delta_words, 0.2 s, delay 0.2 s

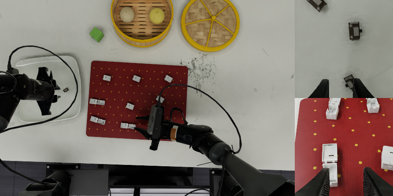R -24 655 -55, -84 52 15, 17 0 99, 29. L -307 642 50, -1 100 2, -9 -2 100, 20. Camera 696, 1 100 5, 100 -1 0

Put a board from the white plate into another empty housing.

R left 5 down 6 near 10 ccw 3 open 1 L left 34 up 4 away 6 ccw 4 open 1
